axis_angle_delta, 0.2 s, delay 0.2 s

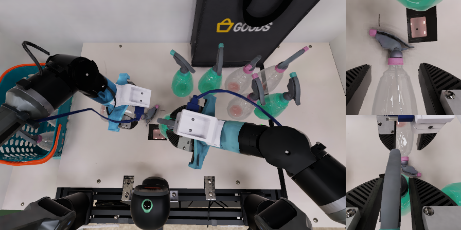R 230 -24 178, 27 69 -67, 96 -23 15, 31. L 295 103 95, -1 -23 -97, -99 11 -2, 60. Camera 140 -26 583, 28 1 -96, 1 -100 -1

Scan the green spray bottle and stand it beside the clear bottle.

right position: 3.5 -5.9 -0.9; rotation: 0.01 0.15 -0.99 20.3; gripper: 0.0
left position: 0.5 0.2 -1.2; rotation: 0.87 0.44 -0.22 2.3; gripper: 6.0
